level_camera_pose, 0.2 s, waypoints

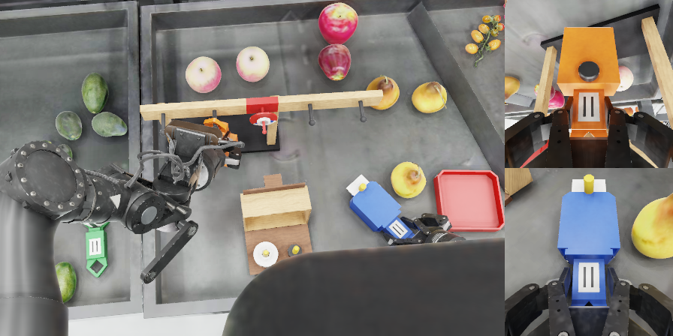R 315 1036 216, -41 79 47, 75 -1 66, 51. L -70 869 371, 20 68 71, -96 0 27, 39. Camera 1053, 0 94 33, 100 0 0
R579759304459579547575499566051 L482717343520568571404500527039

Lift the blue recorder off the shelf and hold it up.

R579759304459579546575500566008 L482717343520568571404500527000
